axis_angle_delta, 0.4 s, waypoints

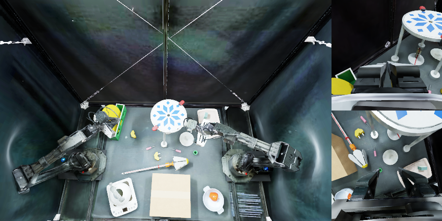R 142 -185 183, 13 36 -92, 94 -33 1, 56. L 204 262 271, 62 -64 -46, -71 -70 1, 0. Camera -204 -2 1250, 43 0 -90, 1 -100 1

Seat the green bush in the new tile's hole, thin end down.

right position: -5.8 -3.3 -8.7; rotation: -0.23 0.08 0.97 9.2; gripper: 5.6
left rotation: 0.98 -0.17 -0.12 0.1
